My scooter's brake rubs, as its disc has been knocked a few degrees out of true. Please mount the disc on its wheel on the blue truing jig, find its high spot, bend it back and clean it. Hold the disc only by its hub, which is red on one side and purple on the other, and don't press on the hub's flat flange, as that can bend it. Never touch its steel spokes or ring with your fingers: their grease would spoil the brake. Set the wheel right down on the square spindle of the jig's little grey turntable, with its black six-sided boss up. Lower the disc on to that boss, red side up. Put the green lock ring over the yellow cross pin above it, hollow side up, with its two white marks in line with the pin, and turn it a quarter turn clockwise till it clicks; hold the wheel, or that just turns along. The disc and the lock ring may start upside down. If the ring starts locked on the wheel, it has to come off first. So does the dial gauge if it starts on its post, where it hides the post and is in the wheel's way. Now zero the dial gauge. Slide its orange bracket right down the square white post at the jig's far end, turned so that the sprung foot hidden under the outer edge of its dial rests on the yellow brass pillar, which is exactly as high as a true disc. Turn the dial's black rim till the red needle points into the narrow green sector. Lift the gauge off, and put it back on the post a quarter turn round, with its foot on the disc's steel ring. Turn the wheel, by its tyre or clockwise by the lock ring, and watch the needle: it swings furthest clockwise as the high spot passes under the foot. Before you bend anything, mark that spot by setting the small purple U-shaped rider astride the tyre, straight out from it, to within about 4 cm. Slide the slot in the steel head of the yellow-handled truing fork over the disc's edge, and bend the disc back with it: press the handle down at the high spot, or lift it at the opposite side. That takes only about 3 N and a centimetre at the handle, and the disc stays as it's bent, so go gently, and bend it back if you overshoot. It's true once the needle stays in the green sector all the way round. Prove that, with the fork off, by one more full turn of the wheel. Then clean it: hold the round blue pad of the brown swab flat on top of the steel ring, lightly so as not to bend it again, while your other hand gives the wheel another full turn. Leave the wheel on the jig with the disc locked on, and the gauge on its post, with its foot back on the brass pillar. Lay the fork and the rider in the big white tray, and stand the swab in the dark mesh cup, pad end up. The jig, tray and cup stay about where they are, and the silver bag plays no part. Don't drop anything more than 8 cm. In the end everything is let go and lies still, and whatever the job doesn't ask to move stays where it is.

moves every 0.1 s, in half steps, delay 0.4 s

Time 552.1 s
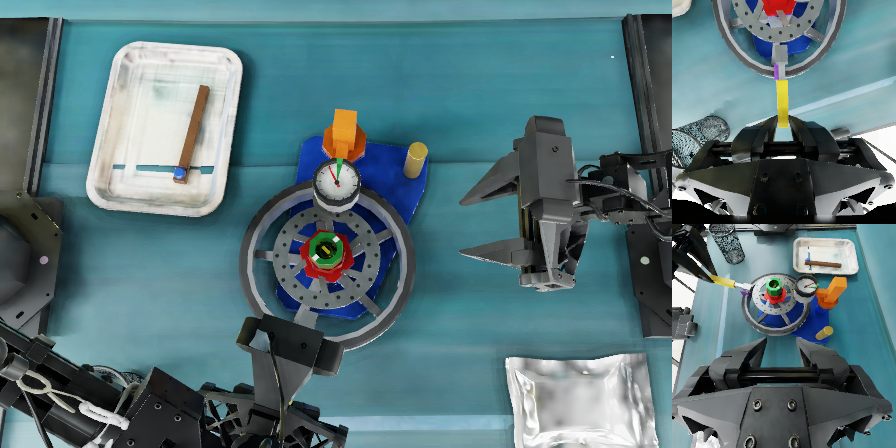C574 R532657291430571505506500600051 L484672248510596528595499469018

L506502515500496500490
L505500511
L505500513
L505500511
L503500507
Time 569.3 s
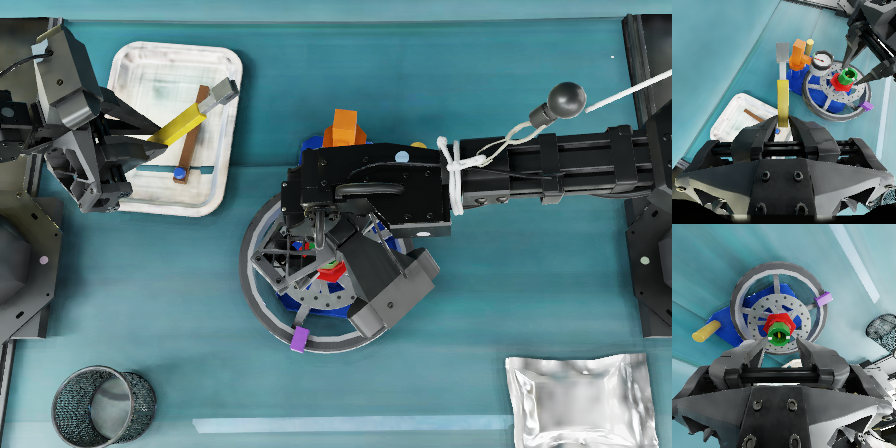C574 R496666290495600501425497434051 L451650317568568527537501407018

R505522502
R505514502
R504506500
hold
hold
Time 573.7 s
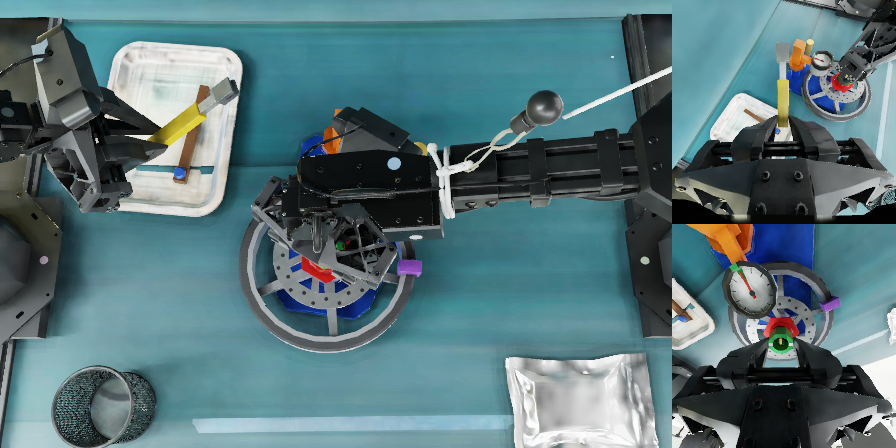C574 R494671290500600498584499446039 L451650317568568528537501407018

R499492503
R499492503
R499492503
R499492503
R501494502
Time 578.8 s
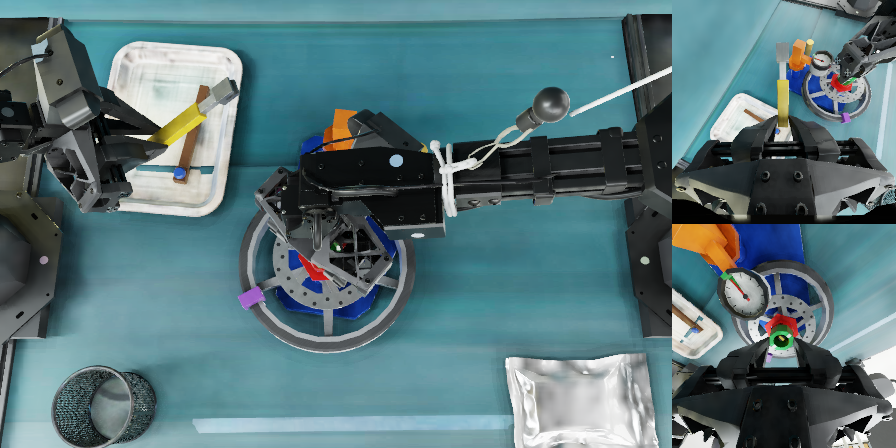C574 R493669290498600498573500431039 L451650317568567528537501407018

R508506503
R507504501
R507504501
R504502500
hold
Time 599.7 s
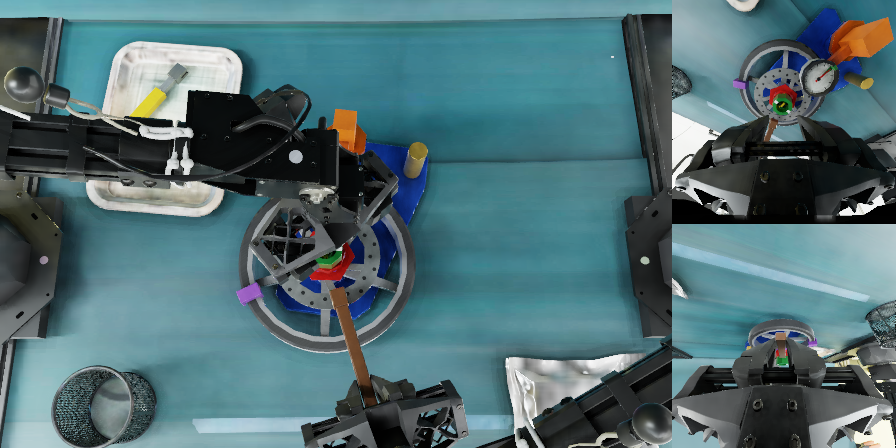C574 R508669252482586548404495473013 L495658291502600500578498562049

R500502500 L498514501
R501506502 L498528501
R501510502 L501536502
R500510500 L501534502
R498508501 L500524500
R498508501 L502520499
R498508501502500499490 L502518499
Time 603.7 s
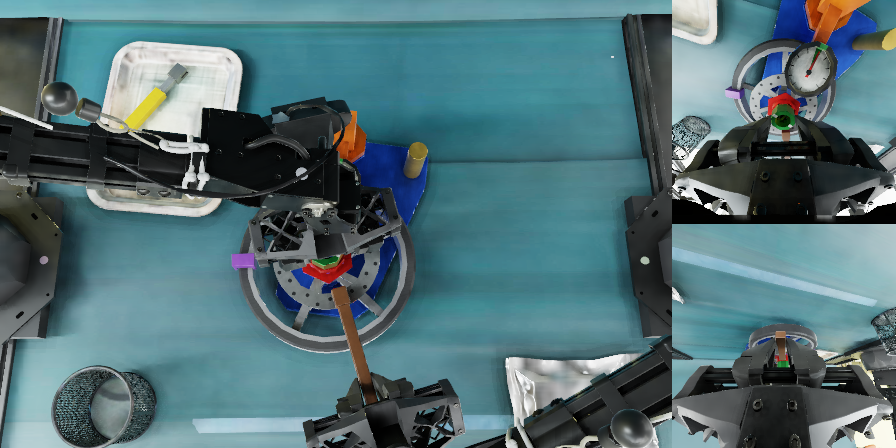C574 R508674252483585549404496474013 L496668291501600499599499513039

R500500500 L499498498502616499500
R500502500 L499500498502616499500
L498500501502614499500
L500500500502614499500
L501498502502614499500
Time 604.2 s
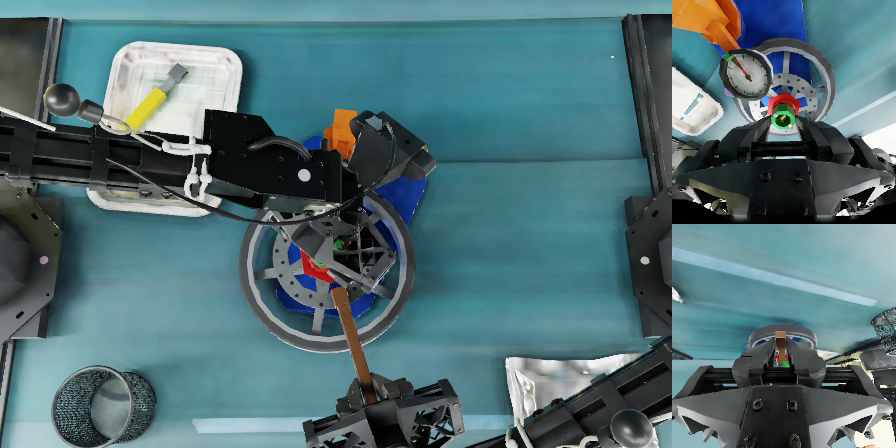C574 R508674252483585549404496474013 L497668290500600498569498428038

R500502500502500499490 L500498500502616499500
L500496500502616499500
L500496500500614500500
L500496500499614498500
R500500500 L499496498499614498500
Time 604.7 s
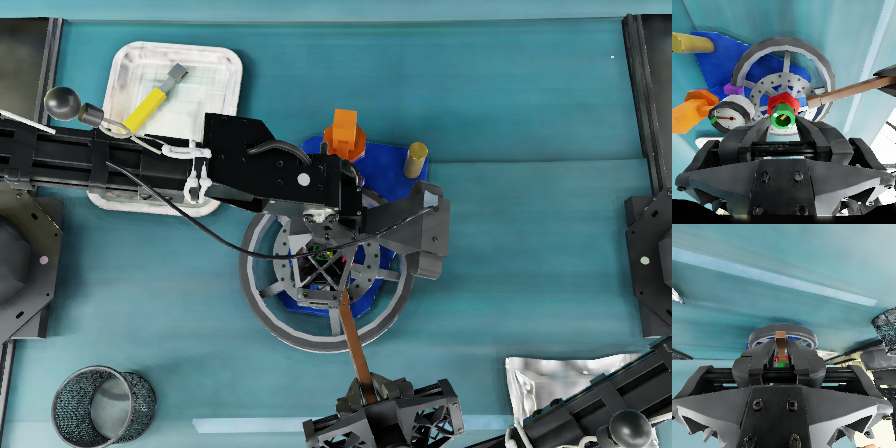C574 R508674253483585550404496474013 L496669289498600499481499402038

L499496498499614498500
R500502500 L499492498499614498500
L500492500499614498500
L499492498498614496500
L499492498497614497500
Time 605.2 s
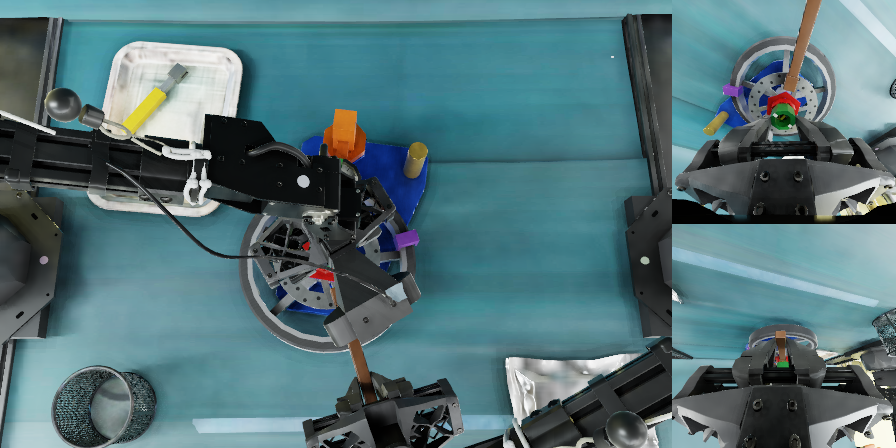C574 R508674253483585550404497474013 L495669288497600500413498450038

L497492499497612499500
R500502500 L498492501497612499500
L498492501499612498500
L498492501499612498500
R500502500 L499492503499588498500
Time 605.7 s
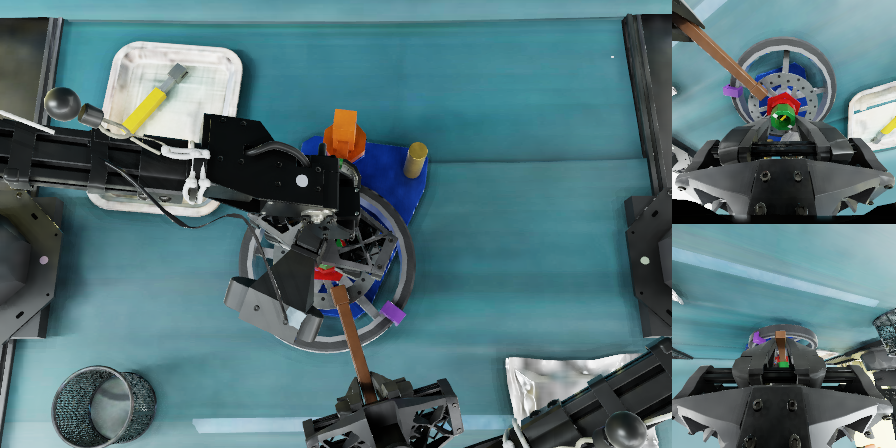C574 R508675253484585550403497474013 L494669289499600502414498550038

L498492501499562498500
L499492503499530498500
L499492503499510498500
L500492500
L500492500
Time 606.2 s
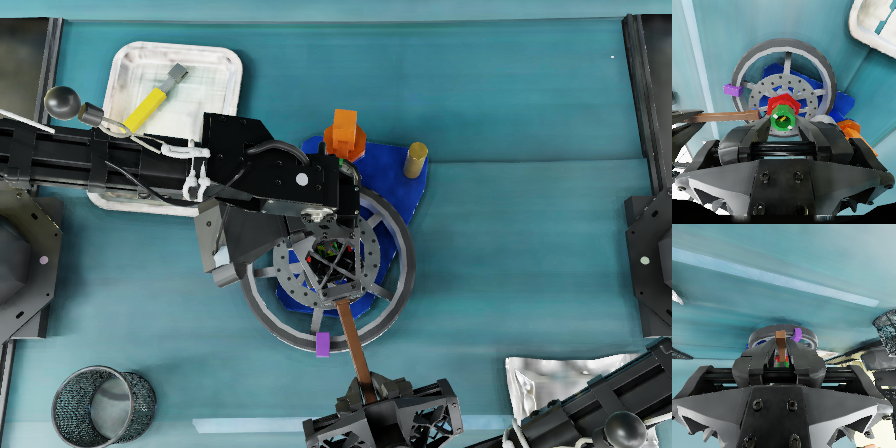C574 R508675253484585550403497474013 L494669290500600502480498598038

L501492502
L500492500
L500492500
L499492503
L499492503
L500494500
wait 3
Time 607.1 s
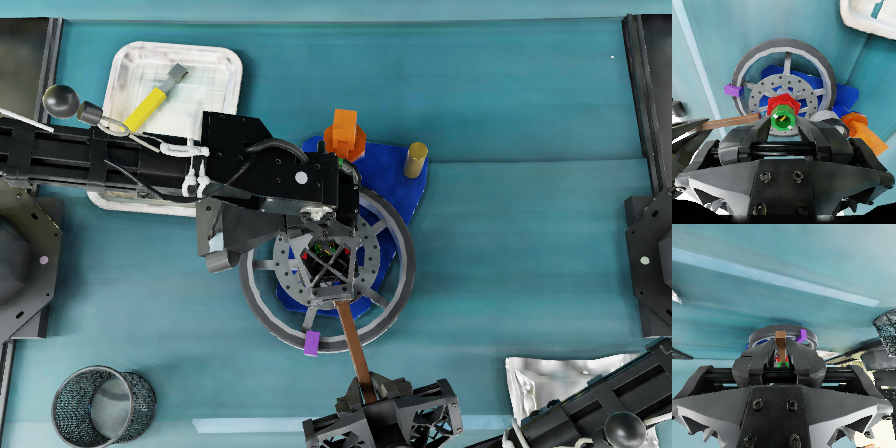C574 R508675253484585550403497474013 L494669290500600501489499599038

L500500500500500500514
L500500500500500500514
R500502500 L500500500500456500508
L500500500500412500500
L499502498500388500500
R500502500501500497490 L501500497500384500500
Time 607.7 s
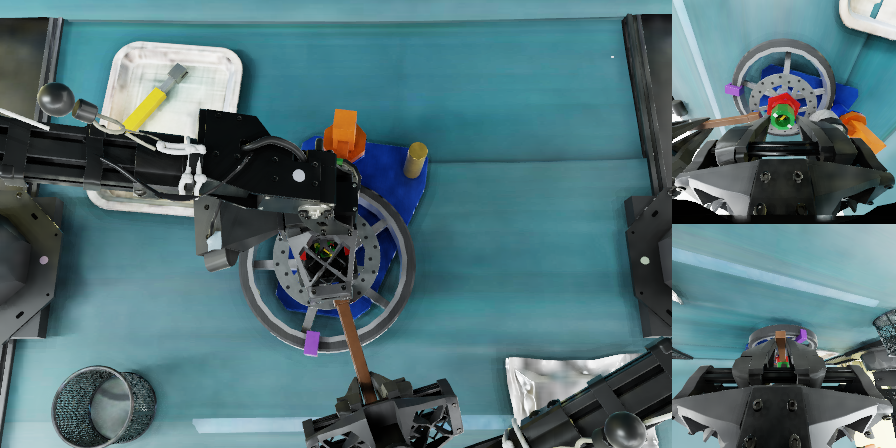C574 R508675253484585550403497474013 L494668291501600501489499599047

L501500497500384500500
L502500495499384498500
R497496497 L502500495500384500500
R497496497 L502500495499384498500
R497496497 L501500493499384498500
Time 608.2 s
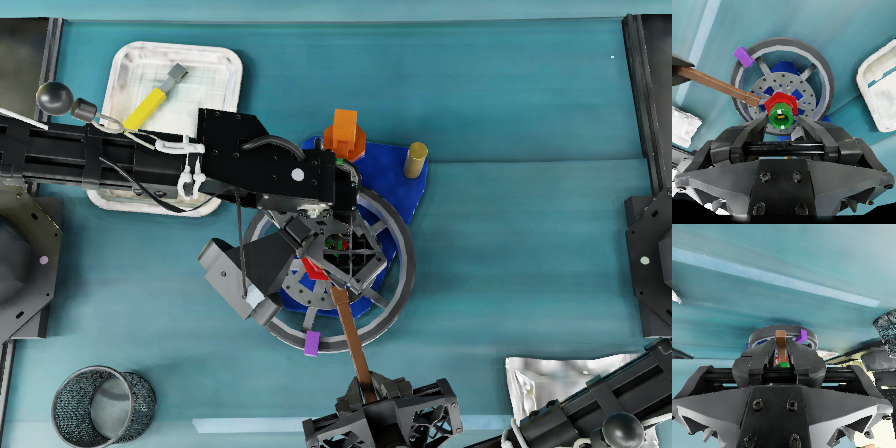C574 R508675253484585551403497474013 L493669290499600501424499565051

L503500492499384498500
L505498491501386497500
L505498491501386497500
L505498491499384498500
L507498491499384498500
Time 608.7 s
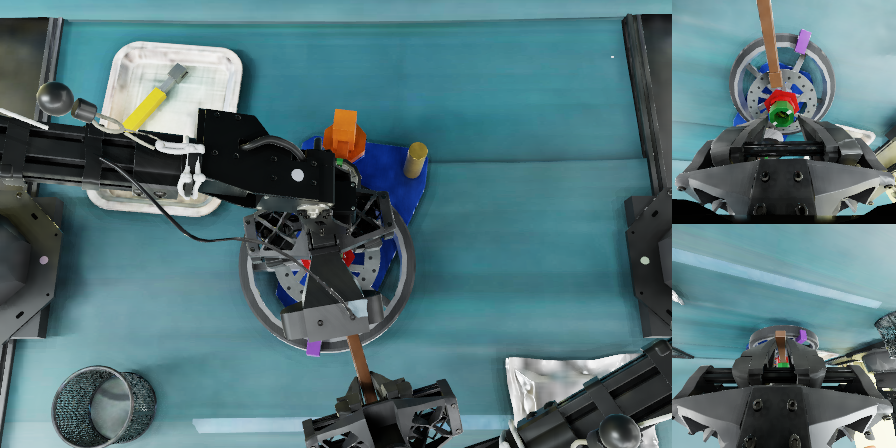C574 R508675253485585551403498474013 L494669290498600501404498473051

L507498491499386498500
L511498489501386497500
L511500491501386497500
L511500491501384497500
L511500491501386497500
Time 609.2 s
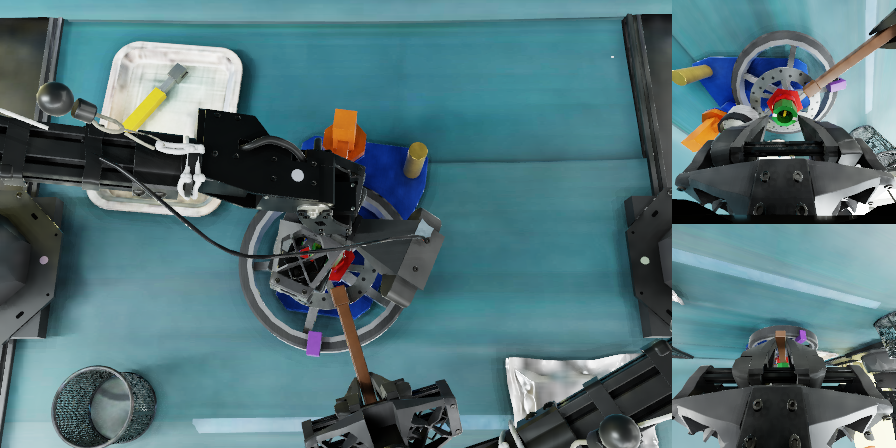C574 R508675253485585551403498474013 L494669290498600500468499405051

L510502494501386497500
R500500500 L511502495501384497500
L510504498502384499500
L512504502502384499500
R500500500 L510504503502384499500
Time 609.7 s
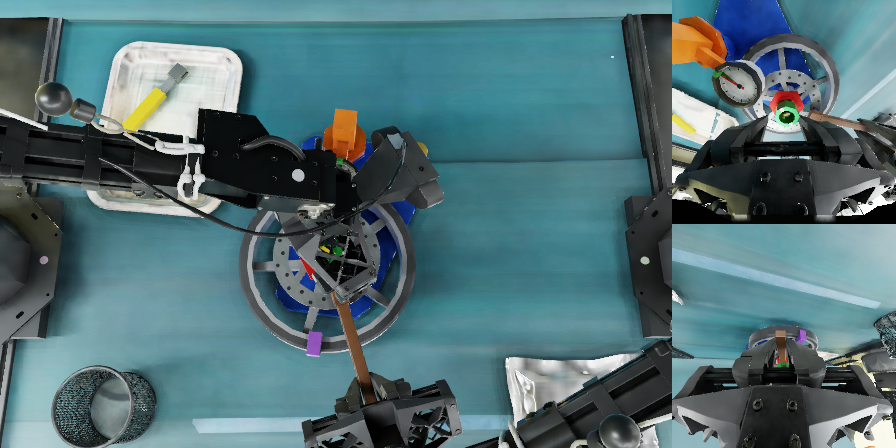C574 R508675253485585551403498474013 L495668290499600499559500419051

L510504503502422499500
L508508503502460499500
L509506501500486500486
L507508501500496500486
L506506500500520500491
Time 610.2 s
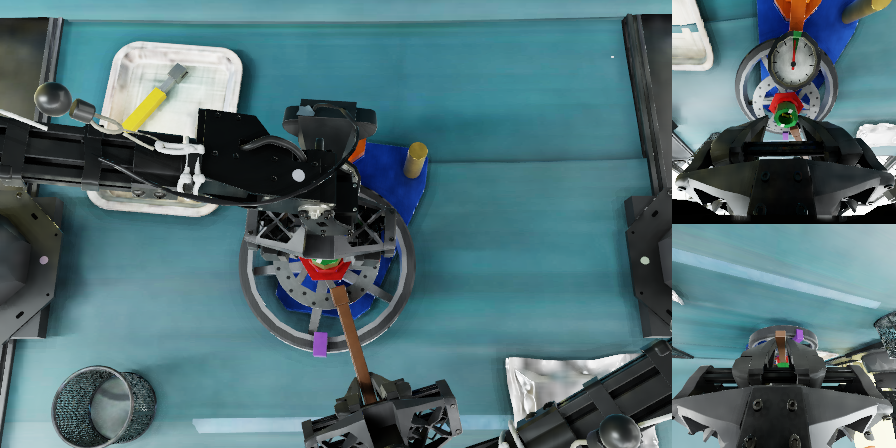C574 R508675253485585551403498474013 L495668291500600499600500499051

L503508501501542502500
R502502499 L503508501501578502500
R502504499 L503508501501604502500
R502504499 L502508499502616504500
R503504501 L502508499503618503500
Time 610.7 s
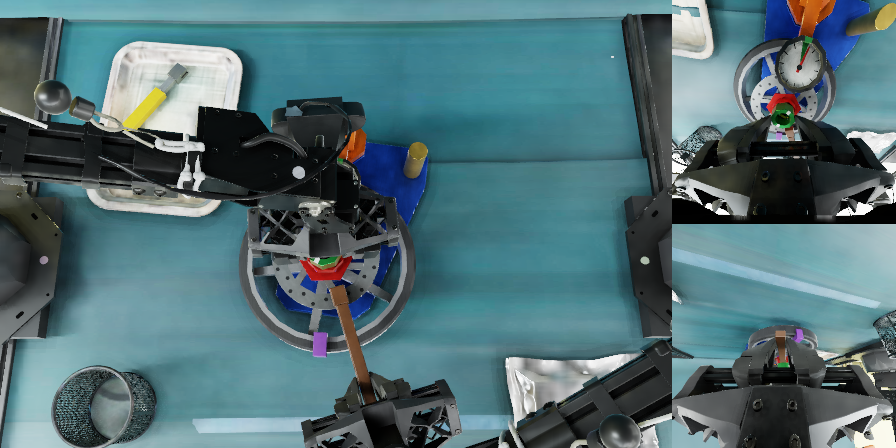C574 R508675253484585551403498474013 L495667291502600499600498507040

R503504501 L502508499503618501500
L502508499501618502500
R503504501 L503508497501618502500
L501508497503618501500
L501508497503620501500
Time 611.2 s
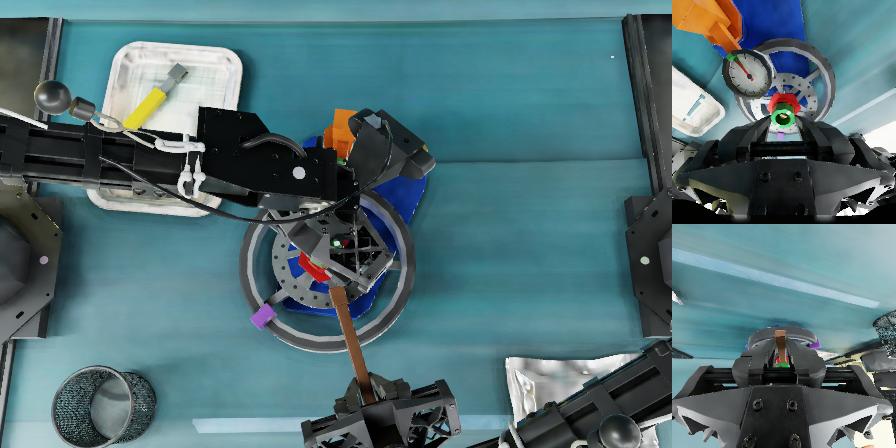C574 R507675253484585551404497474013 L496667290501600498567498426040

L501508497503620501500
L500508500503618503500
R498502501 L500508500503618501500
L500508500501618502500
L500506500501618502500
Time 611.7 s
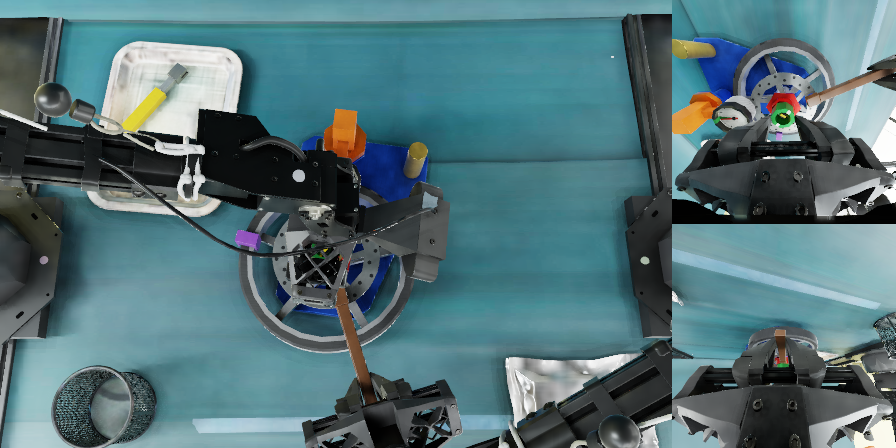C574 R508676253484585550404498474013 L496668289500600499476499403039

L499506498501618502500
R500502500 L500506500500616500500
L500504500500616500500
L500504500500616500500
L499506498501618502500
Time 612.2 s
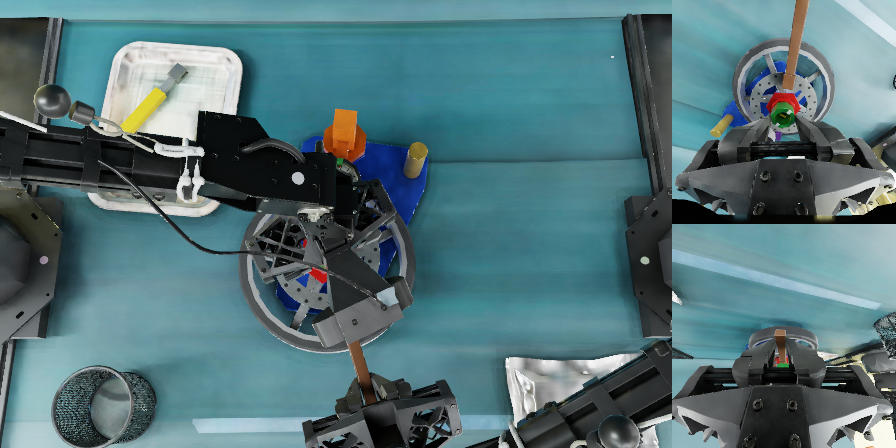C574 R508676253484585550403498474013 L495668288499600500406499466039

R500502500 L500506500501616502500
L499504498501616502500
L499504498499616503500
L499504498499590503500
L497506499499564503500
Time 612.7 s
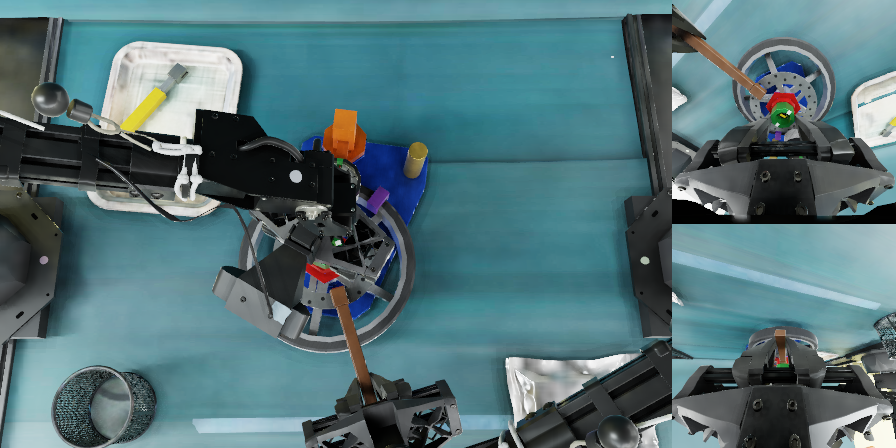C574 R508676253484585550403498474013 L494668289501600502419500559039

L501506502501532502500
L502504499500512500500
L502504499
L502504499
L502504499
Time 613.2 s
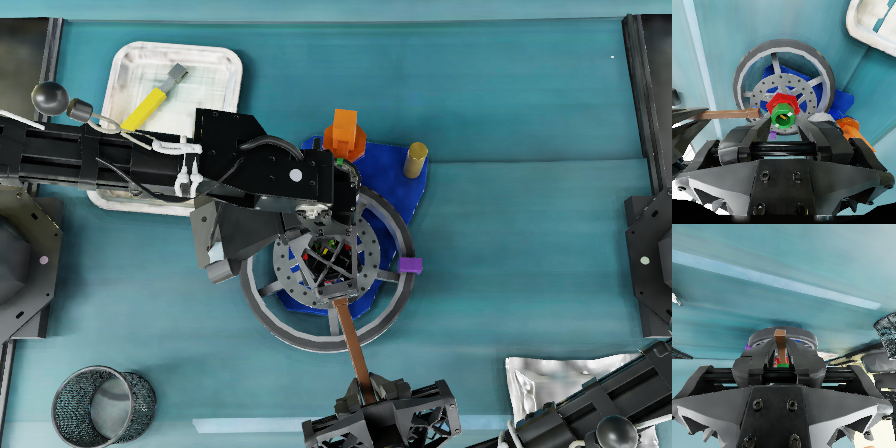C574 R508676253484585551404498474013 L493668290501600501480499598038

L502506499
L502504499
L502504499
L500504500
L500506500
L501504502
L500504500
L500504500
L500504500
L500504500499500503514
L500504500499500503514
L501498502500498500508
L504494498
L504494498
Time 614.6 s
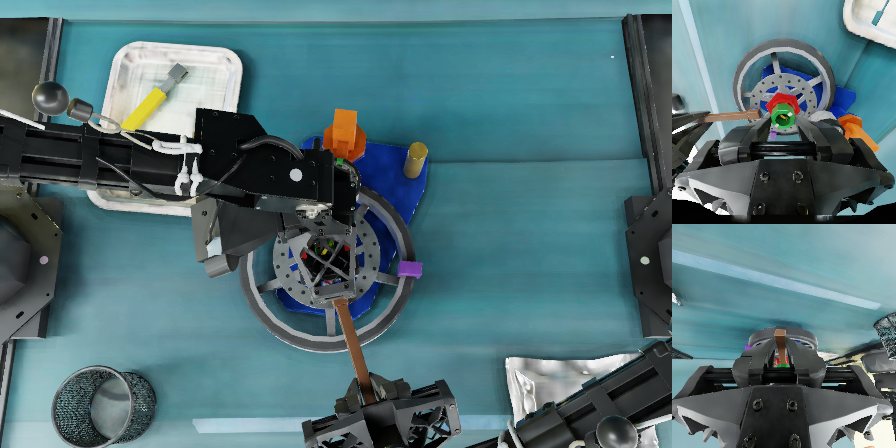C574 R508676253484585551404498474013 L493668290501600501483499599041

L501496497
R495478493 L506460498500500496500
R491454484499500503490 L512422497
R492442482 L488404496505508485500
R498438479 L461398494508514473500
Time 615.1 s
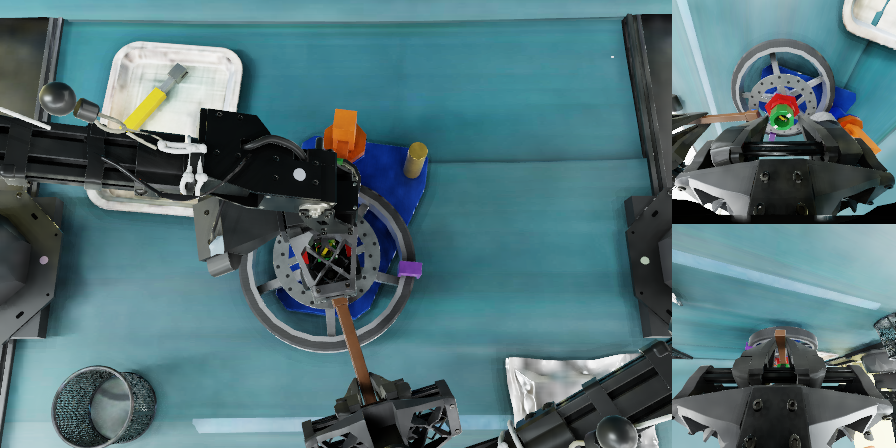C574 R508676253484585551404498474013 L493669291500600501483499598051

R501434480 L440390492514522460500
R500428478497496503490 L431390485517528452500
R497420514494470500490 L429388484522530448500
R495422552490446496490 L429392486524528447500
R488414581493430499490 L430394488526526448484
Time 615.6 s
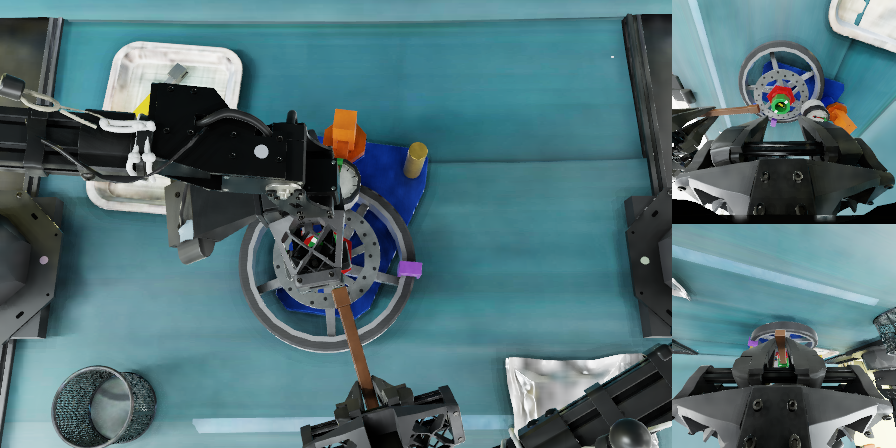C574 R508671251487584552403500475013 L491654291510599504486497599051

R480414599496424502490 L433396489526524448484
R476412601506418508490 L438404491527520450491
R478410598512416514490 L445410492528518452500
R479414595525418518490 L477458497518512471500
R481414595534420520490 L509502501511506489500
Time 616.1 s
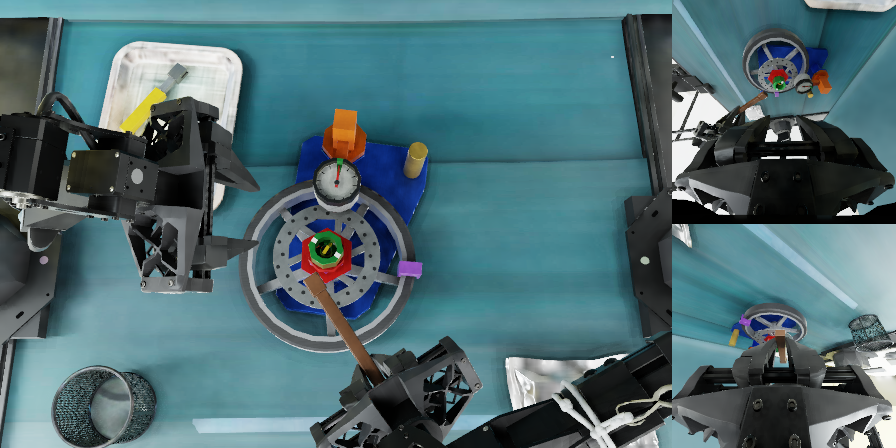C574 R507657259474587542418503442013 L475628289550586514502483598041

R479414595544424523490 L519522503
R478414593551426524490 L514522503
R486444560535454518490 L509518501
R494470526515482509490 L507518501
R496490502503494503490 L507520501
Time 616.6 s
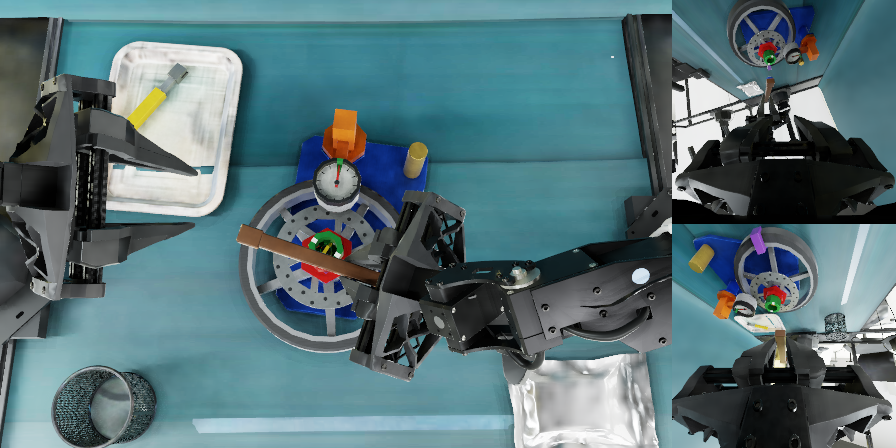C574 R502640281444578527471513405013 L467614288572567518505469595036

R497494497 L505514502
R497492499 L503508501
R499494498 L503504501
R498494501
R498496501
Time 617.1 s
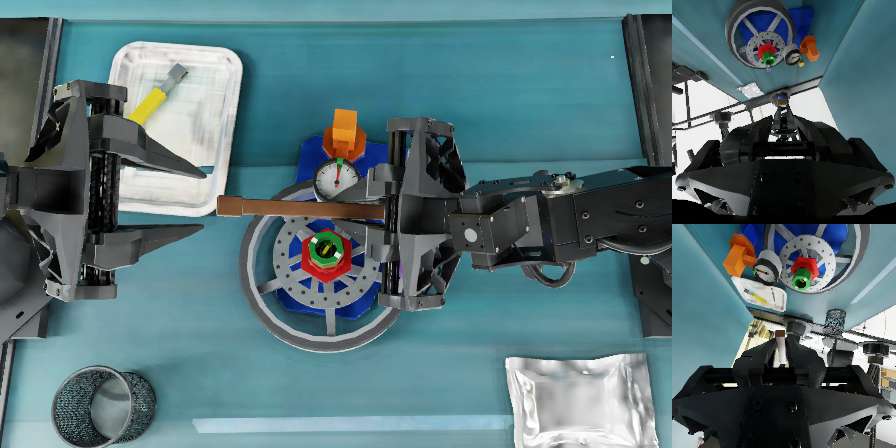C574 R499632291431568524493528404013 L468616288571568519506468595036

hold
hold
L507512501498502496500
L512522504498502494500
L512520504
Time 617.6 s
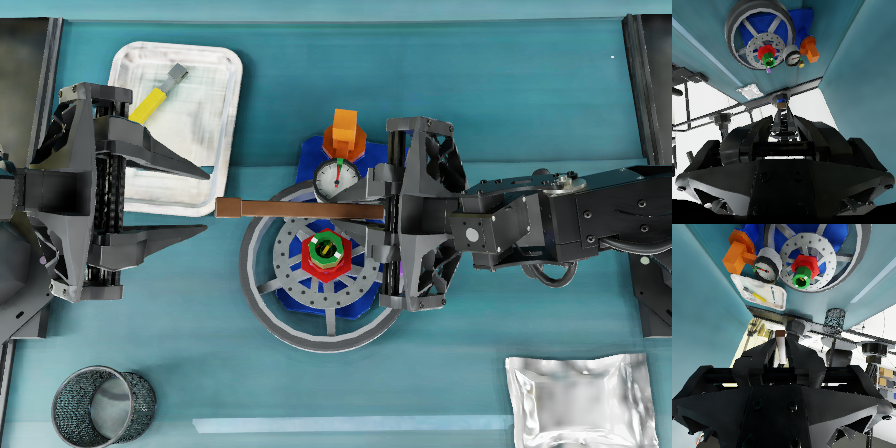C574 R499631291430568524494528404013 L469617288571568519506468595036

L512518504
L512514504
L512514504
L512512502
L511510500
L512514502
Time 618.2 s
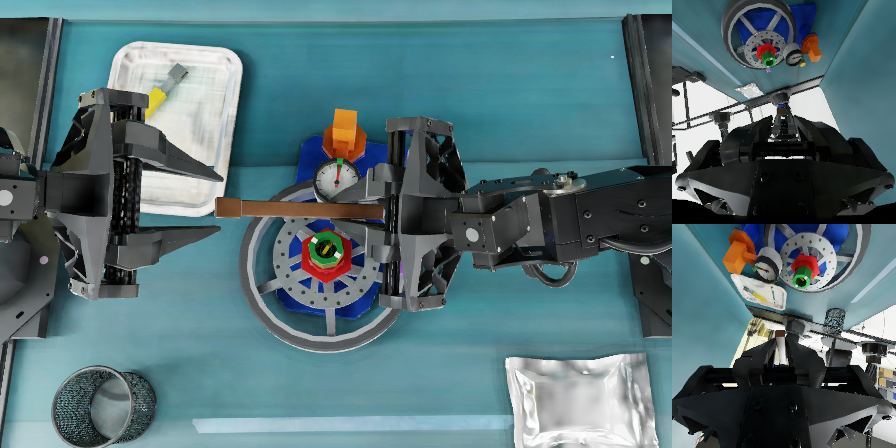C574 R499631291430568524494528404013 L471620289573566518506468595036

L510510503
L505506502
hold
hold
hold
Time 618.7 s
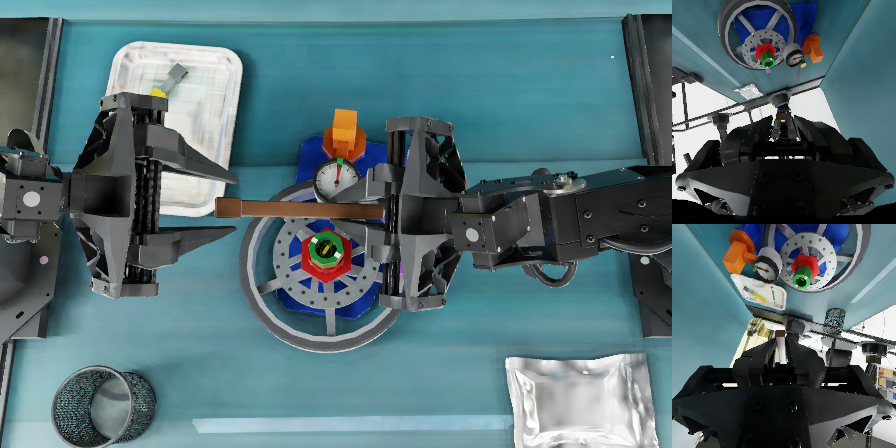C574 R499631291430568524494528404013 L474623290573566518505468595036

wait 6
L499498498499500498464
L499498498499500498464
L500498500500500500478
R500498496 L500496500500500500483
R500500496 L500498500500500500483
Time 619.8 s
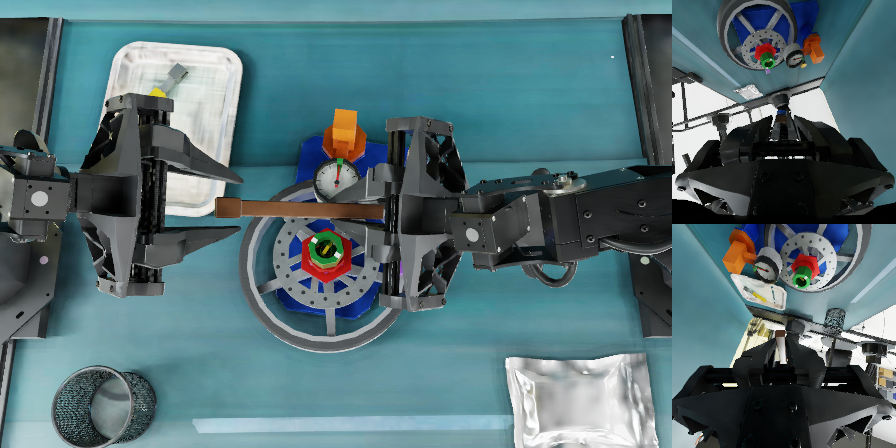C574 R499631291430568524494528404013 L474623290573567518505469595036

L500498500500500500483
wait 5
R499500498500500500518
R499500498500500500518
R499500498500500500514
hold
R500500506
R500500504
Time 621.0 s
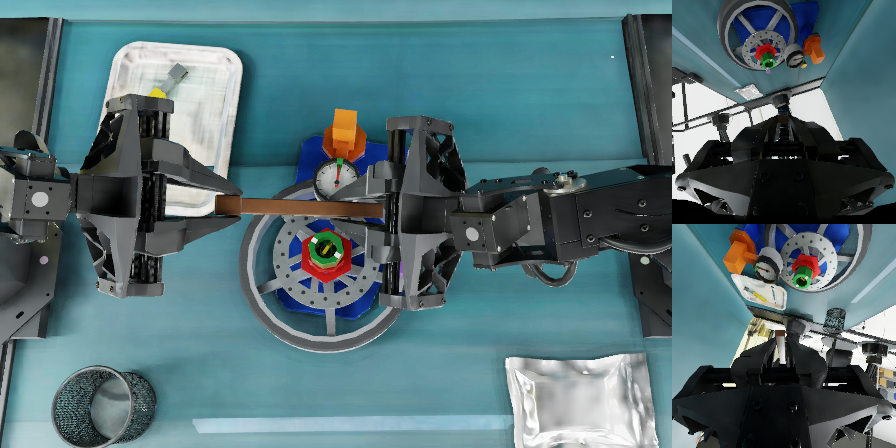C574 R499631291430568524494528404016 L474624290572567518505469595017

R500500504
R514484498
R531470492
R540460488498502501500
R541462483497502499500
R527480487 L470496465469492508490
R511494491 L437492431437482520490
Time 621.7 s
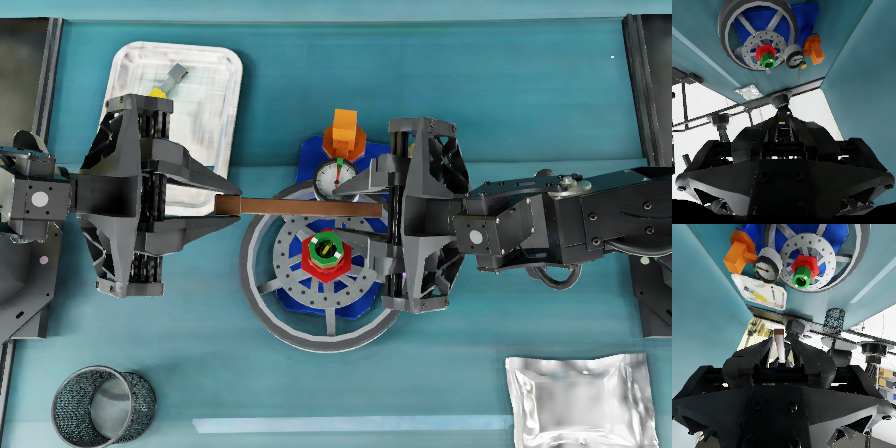C574 R500629291430568525494529404030 L474624290572567518505469595017

R497510523474526494500 L413498408423474534490
R488522550448554489500 L402512398424474542490
R485546580437576483500 L398518395433472553490
R486564588436582476500 L397520397439470562490
R488570581440584475515 L395520398452468567490
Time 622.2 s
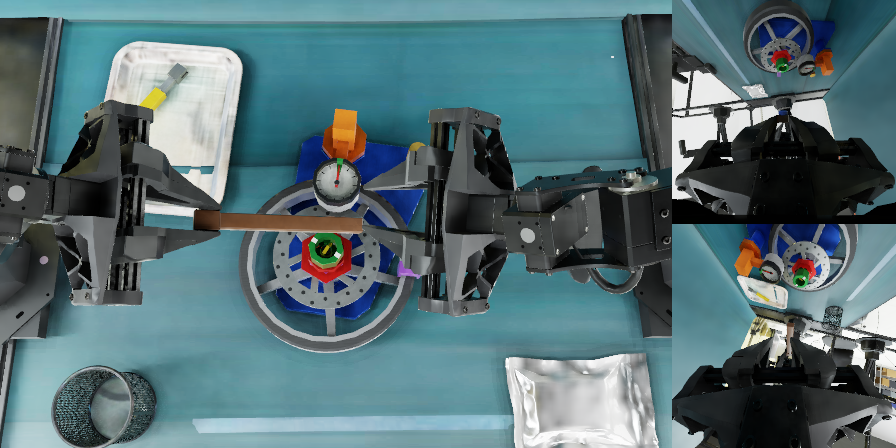C574 R506623289431569525491526404030 L468623284566574508499491600017

R489570578443586476515 L395522398463466574490
R490568575446590475508 L394522399477466576490
R490566575450592473500 L394522401487466579490
R492566575454594471500 L397520406503466575490
R491562573458594472500 L399520412512468571490
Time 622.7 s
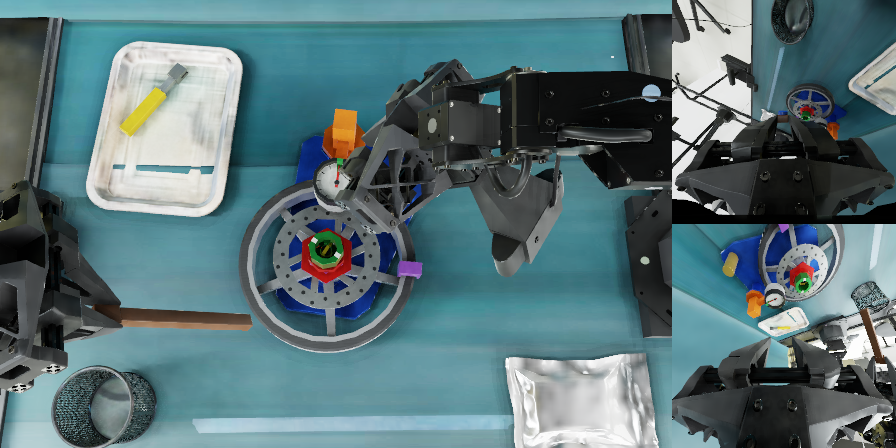C574 R504633305456587523438490422040 L447626263533592481467530589017

R494558563465582473500 L431528442511482547490
R493554552471572477500 L460536471506494526490
R498548527481542486500 L484528492503498514490
R500544506491518493500 L485518495504498509490
R500526496495504498500 L486514497501500508490
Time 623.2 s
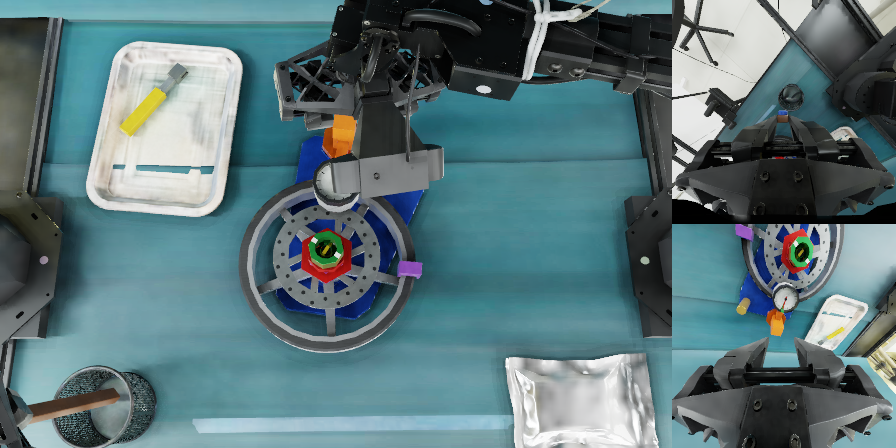C574 R502647322489599511401490490044 L427629242488597480432507573017

R501516491 L486512497501500508490
R504514490 L486510497501500508490
R505512491 L486510497500500506490
R504510490 L488508498
R504510490 L493504499
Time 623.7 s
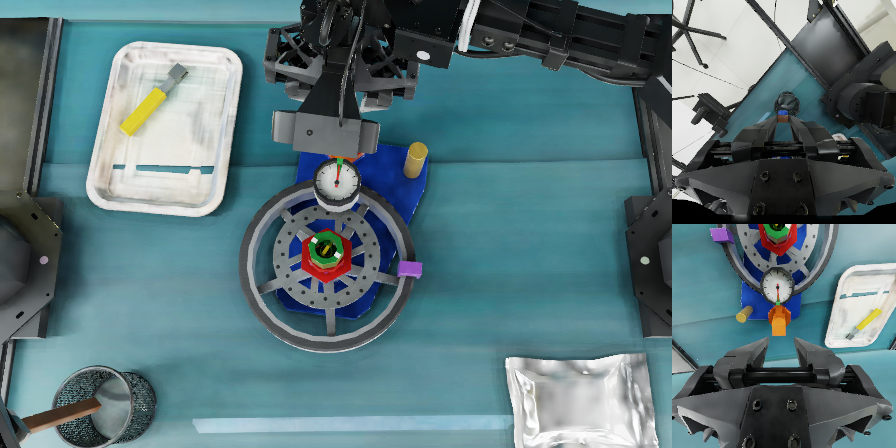C574 R502654327498600505401497515044 L425631240483597481430502572017

R503508492 L496500500
R504506494
R503502497
hold
hold
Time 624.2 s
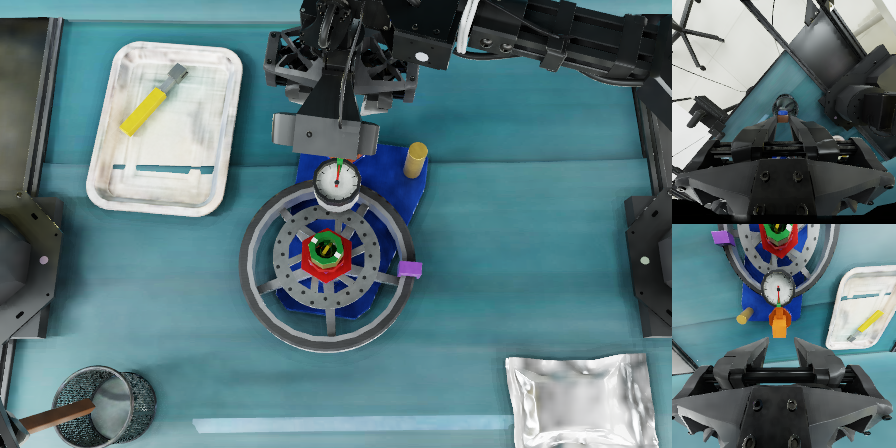C574 R502655327499600503401498515044 L424633240481596482430500572017

hold
L500528500
L500558500
L502576499
L502580499
L502554499
L501548497
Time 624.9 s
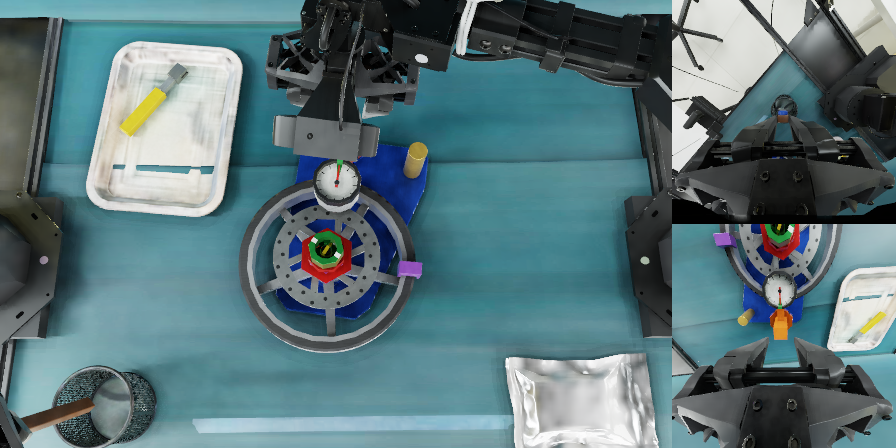C574 R502656326499600503401499516044 L424636240480596482430499571017

L501546497
L502548499
L500532500
L499526498
L498524496
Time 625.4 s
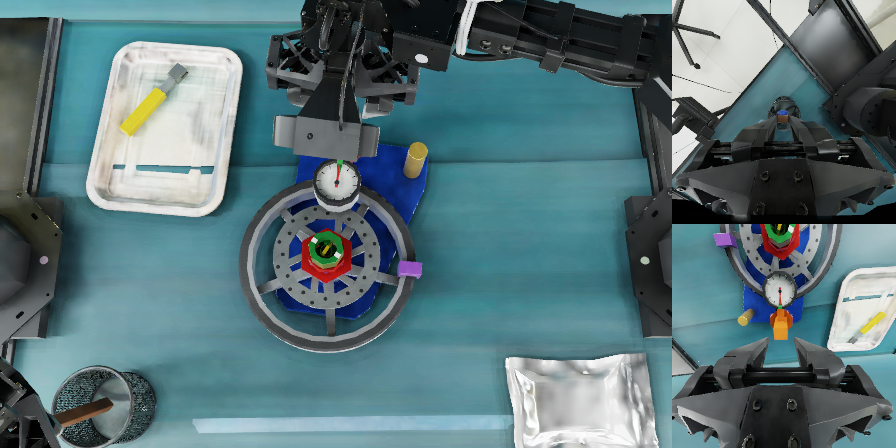C574 R502656326499600503401499516044 L424649240481596481430500571017

L496524495
L496520495
L498518494
L498518494
L496518495
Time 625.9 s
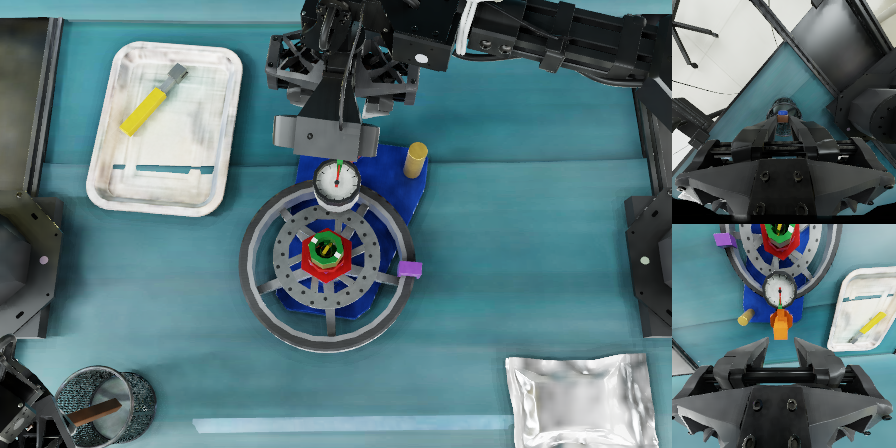C574 R502656326499600503401499516044 L423655240481596481429500571017

L496518495
L497512499
L499506498
hold
hold
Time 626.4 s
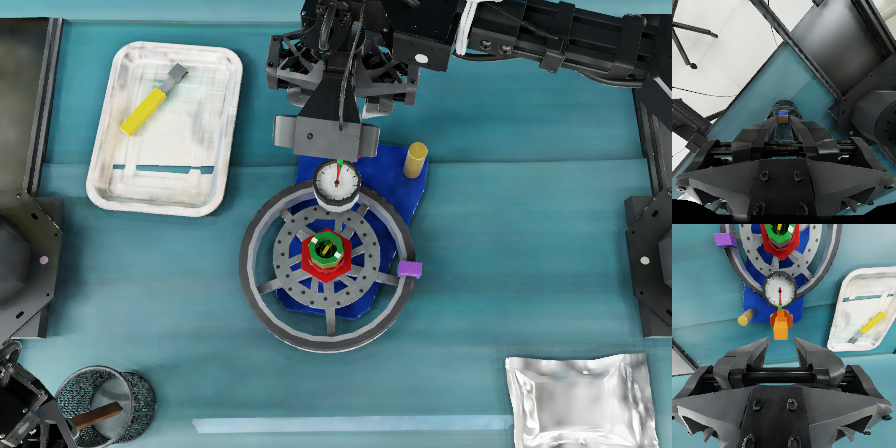C574 R502656326499600503401499516044 L423659239481596481430500571017

hold
hold
hold
hold
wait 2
R496488502501538502500 L503500501501500502521
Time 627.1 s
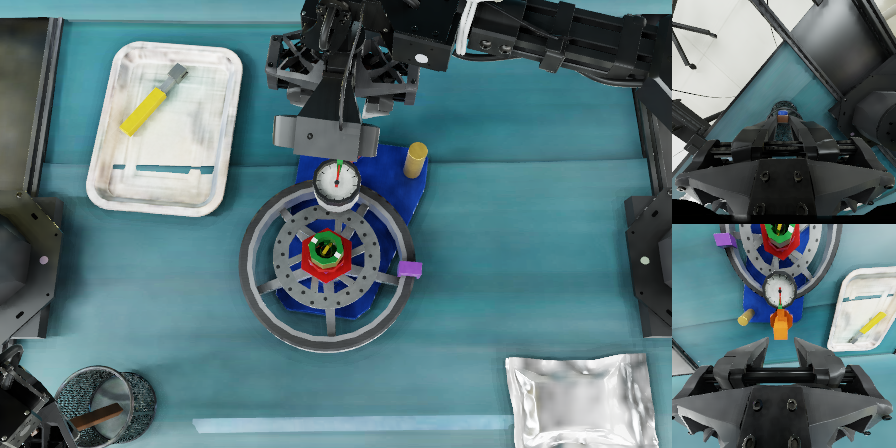C574 R502656326499600503401499516044 L422660239481596482430500571017

R490474502500576506500 L501500502501500502521
R491472504500596506500 L511472500499500498517
R494474500500600504500 L519446499498500494500
R497476499499600503500 L518438508498498496500
R498478501499600503500 L512442519500498500500
R496478502499600503500 L509462516
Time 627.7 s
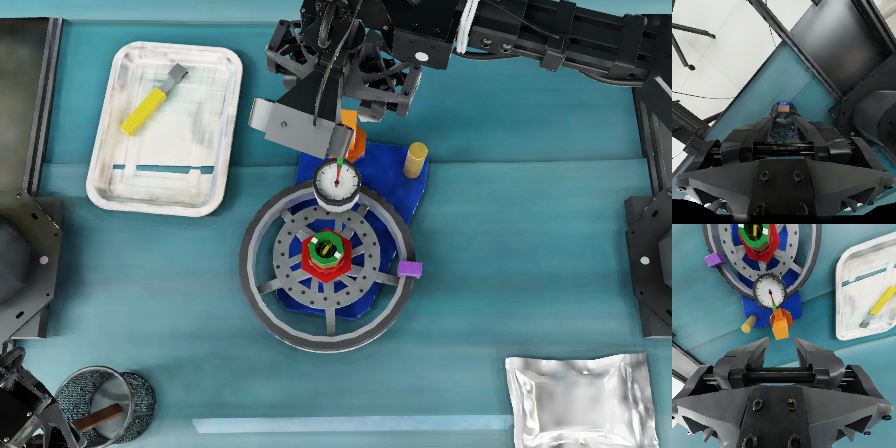C574 R502655326500600503411498545044 L422660239480596482431499572036

R496476502500600504500 L508478510
R501492502501588502500 L508488503
R504506500499576498500 L507488501
R501512502500546500500 L507490501
R498520505501520502500 L507490501
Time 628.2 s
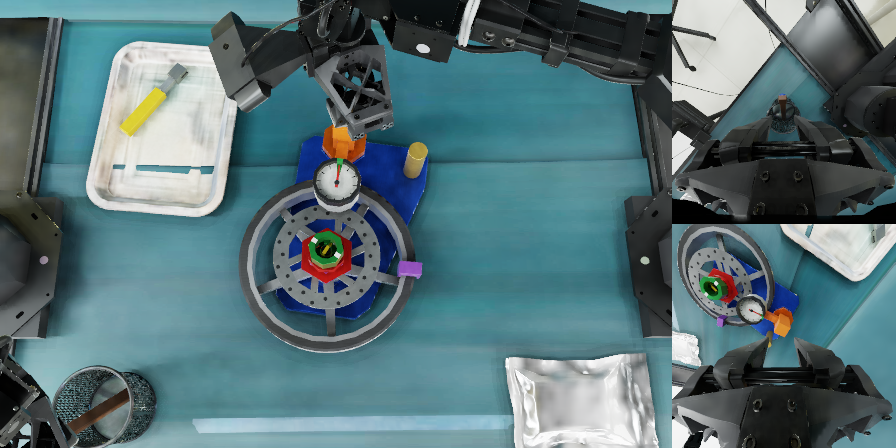C574 R501651325502600502473499596044 L423652240479596483431498573037

R498516505501506502500 L505492502
R500508504 L504494500
R499502503 L503498501
R500502504
hold
